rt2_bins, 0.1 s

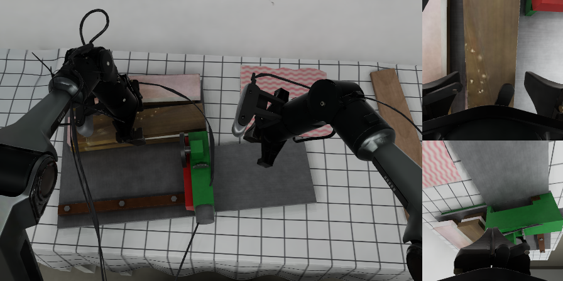R 339 -38 168, 13 49 -86, -98 18 -5, 0. L 398 204 79, 3 -19 -98, -98 -22 2, 86. Camera -12 -8 876, 43 6 -90, 8 -100 -2

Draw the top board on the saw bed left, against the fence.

0 128 128 128 128 128 128 255 128 127 128 128 128 128 45
